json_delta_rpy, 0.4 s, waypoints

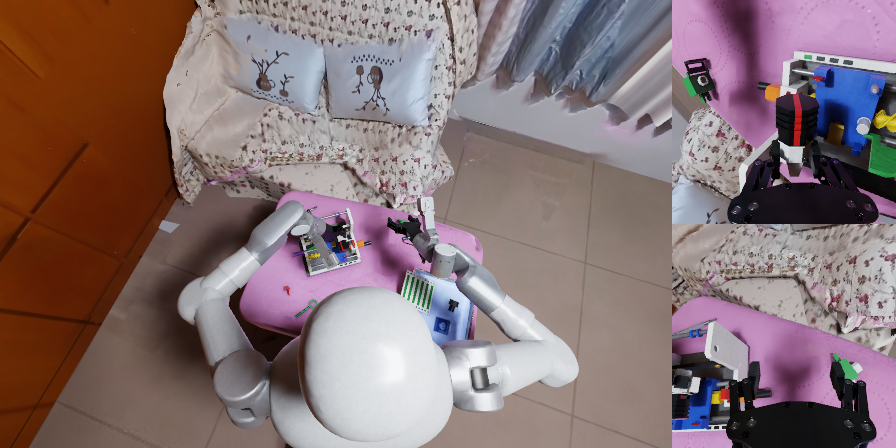R 463 -201 221, 76 24 -60, 13 -97 -22, 69. L 446 10 146, 5 -48 -87, -23 85 -48, 28. Camera 46 33 1262, 37 -1 -93, -7 -100 -2

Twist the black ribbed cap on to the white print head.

{"right": {"position": {"x": 3.4, "y": -34.7, "z": 6.1}, "rotation": {"roll": -13.1, "pitch": -4.9, "yaw": -0.4}, "grip": 1.00}, "left": {"position": {"x": -14.1, "y": 6.6, "z": -1.4}, "rotation": {"roll": 16.9, "pitch": 1.9, "yaw": -1.7}, "grip": 0.00}}
